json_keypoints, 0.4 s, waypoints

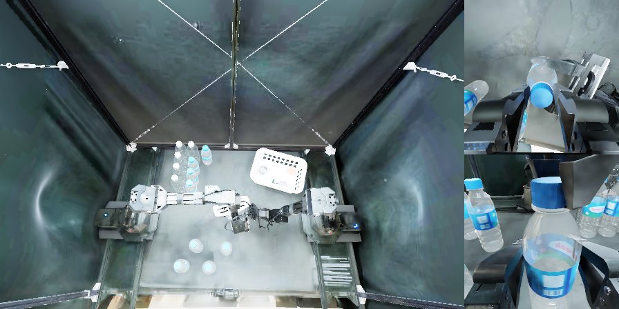R 14 18 120, 3 100 -2, 100 -3 1, 46. L 19 -1 189, 0 0 -100, 33 -94 0, 28. Camera -230 13 1252, 45 -1 -90, 1 -100 2
{"right": {"points": [10.4, -101.5, 122.2, -19.2, 19.4, 119.9, 46.5, 17.6, 120.8]}, "left": {"points": [18.7, -1.2, 309.4, 27.0, -24.0, 189.4, 11.1, 21.7, 189.4]}}

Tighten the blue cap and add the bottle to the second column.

{"right": {"points": [10.8, -102.3, 122.1, -27.9, 18.6, 119.5, 55.1, 16.7, 120.6]}, "left": {"points": [16.2, 1.7, 313.1, 21.8, -14.6, 193.0, 11.2, 19.1, 193.1]}}
